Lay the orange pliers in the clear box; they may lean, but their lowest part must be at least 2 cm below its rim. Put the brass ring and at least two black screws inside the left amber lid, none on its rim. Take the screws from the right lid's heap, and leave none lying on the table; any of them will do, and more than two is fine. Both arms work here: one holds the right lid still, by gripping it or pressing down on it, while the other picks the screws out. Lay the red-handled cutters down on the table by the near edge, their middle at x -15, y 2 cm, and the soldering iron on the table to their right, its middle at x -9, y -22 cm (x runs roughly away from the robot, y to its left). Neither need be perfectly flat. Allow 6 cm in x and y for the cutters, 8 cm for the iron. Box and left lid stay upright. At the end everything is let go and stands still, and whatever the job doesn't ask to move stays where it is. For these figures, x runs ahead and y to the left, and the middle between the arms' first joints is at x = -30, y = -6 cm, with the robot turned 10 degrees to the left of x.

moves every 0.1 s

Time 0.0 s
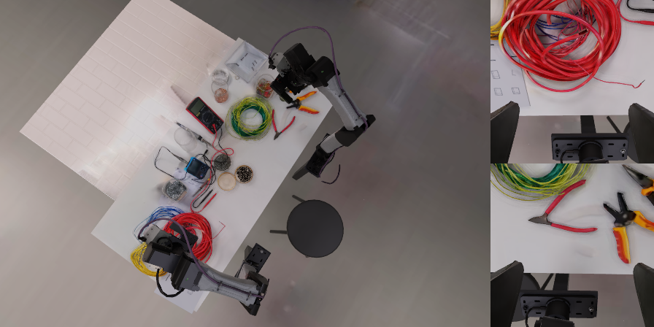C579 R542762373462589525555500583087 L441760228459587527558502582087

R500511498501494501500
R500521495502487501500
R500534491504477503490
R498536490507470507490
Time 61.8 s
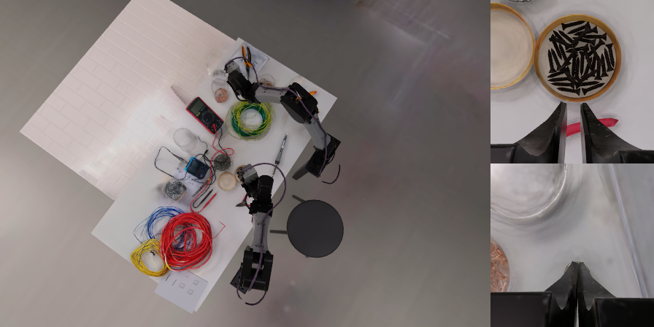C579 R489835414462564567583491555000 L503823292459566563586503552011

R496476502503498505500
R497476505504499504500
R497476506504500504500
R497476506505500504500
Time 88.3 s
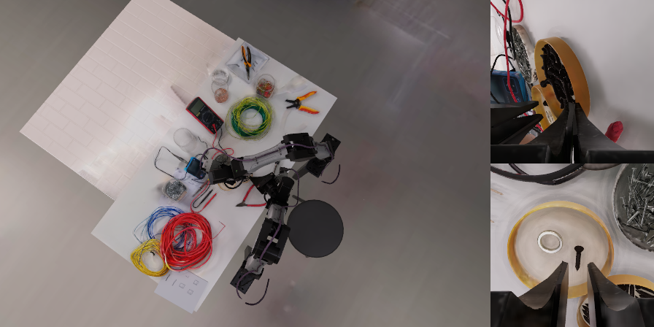C579 R481831296462592507526504597015 L509835296449550570539586467000

R525470513503474496500 L500514492494502499500
R530474515503468496500 L500514492494502499500
R534482515503465494500 L500514492495502499500
R527495511502473495500 L500514492495502499500
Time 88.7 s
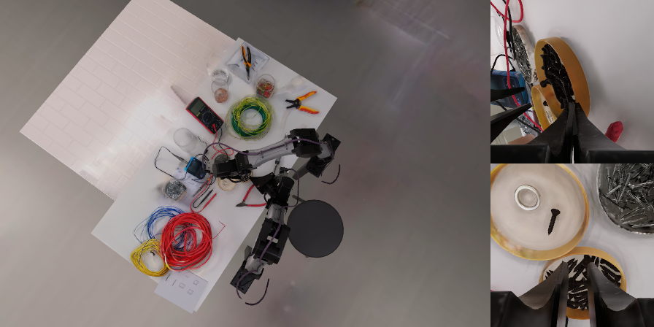C579 R488829301466594500499500600015 L509835296449550570539586467000

R519504506501481497500 L500514492495502499500
R511500502500489499500 L500514492494502499500
R503491499499494502500 L500514492494502499500
R495484498498497505500 L500514492494502499500
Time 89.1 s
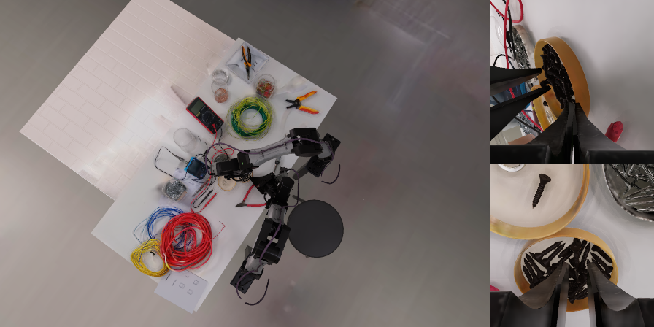C579 R493833303473596498488498599015 L509835296449550570539586467000

R495484498498498505500 L500514492494502499500
R495484498498499505500 L500514492495502499500
R495484498498499505500 L500514492494502499500
R496485498499500504500 L500514492494502499500
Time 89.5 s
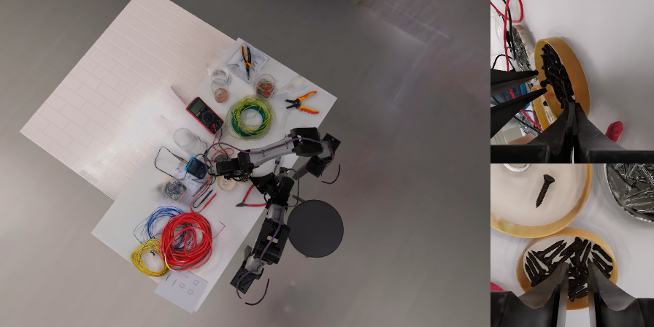C579 R493832302472596497487499599015 L509835296449550570539586467000

R496489499499500503500 L500514492494502499500
R498494500 L500514492495502499500
R499499500 L500514492495502499500
L500514492494502499500
L500514492494502499500
L500514492494502499500
R497502499 L500514492494502499500
R495505499 L500514492494502499500
R495510499 L500514492495502499500
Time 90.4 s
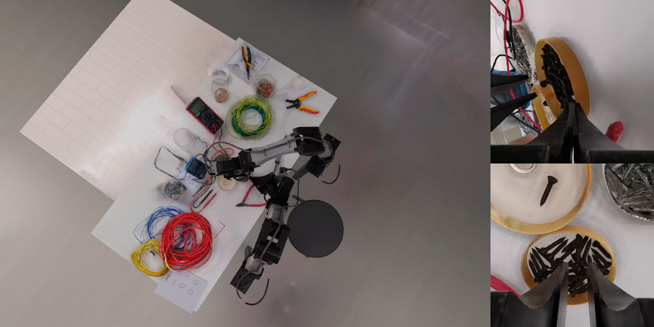C579 R492829302469595496486500599015 L509835296449550570539586467000

R495514499 L500514492494502499500
R497518499 L500514492494502499500
R500523500 L500514492494502499500
R503523500501500497500 L500514492494502499500
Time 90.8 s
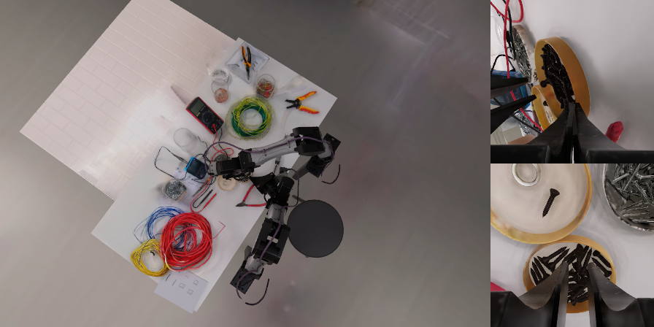C579 R490830302466594496486500599015 L509835296449550570539586467000

R504522501501500496500 L500514492494502499500
R503519500501500496500 L500514492494502499500
R504520500501500495500 L500514492494502499500
R505520501501500495500 L500514492495502499500
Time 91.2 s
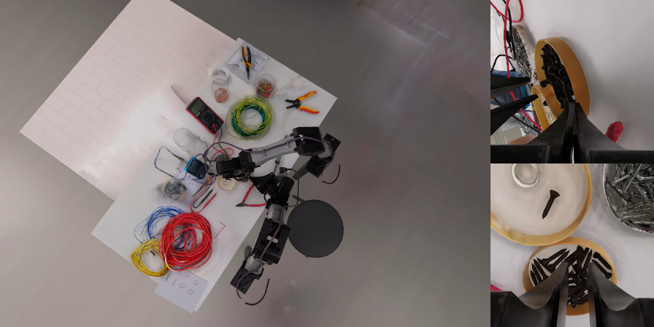C579 R490830302466594496486500599015 L509835296449550570539586467000

R505520501501500495500 L500514492495502499500
R504516501501500496500 L500514492494502499500
R503509500 L500514492494502499500
R502504500 L500514492494502499500
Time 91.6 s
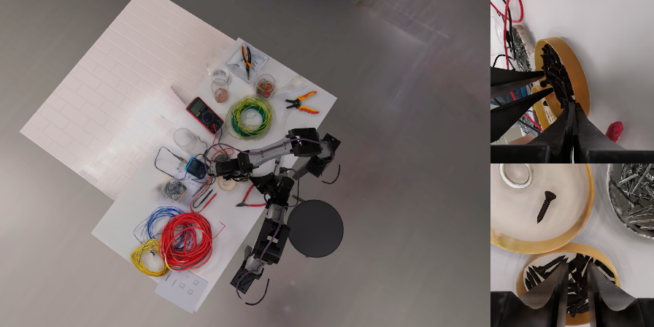C579 R491834302469595496486500599015 L509835296449550570539586467000

R502502500 L500514492495502499500
R502501500500500500486 L500514492494502499500
R501500500500500500486 L500514492494502499500
R500499500500500500495 L500514492494502499500
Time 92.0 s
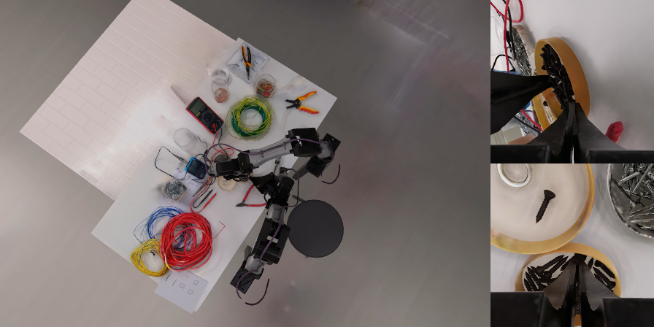C579 R491835302469595496486500599003 L509835296449550570539586467000

L500514492495502499500
L500514492494502499500
L500514492494502499500
R498492499500500502499 L500514492495502499500
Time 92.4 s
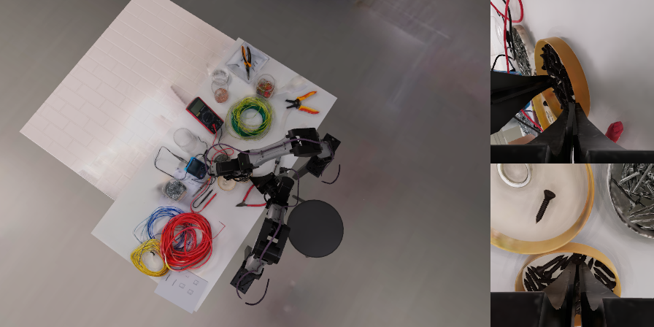C579 R491835302469595496486500599003 L509835296449550570539586467000

R497485499499500504499 L500514492495502499500
R495478499499500506499 L500514492494502499500
R493471498498500508499 L500514492494502499500
R492461498498500510499 L500514492494502499500
R490454498497500512499 L500514492495502499500
R492461498498500510499 L500514492494502499500
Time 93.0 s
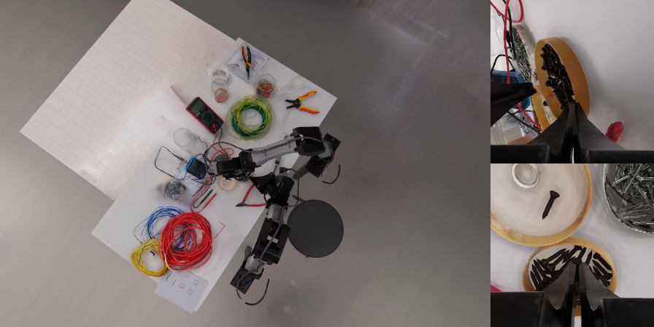C579 R490829302464593495486500599003 L509835296449550570539586467000

R495472498498500507499 L500514492494502499500
R497481499499500505499 L500514492494502499500
R497484499499500504499 L500514492494502499500
R497484499499500504499 L500514492495502499500
R497484499499500504499 L500514492494502499500
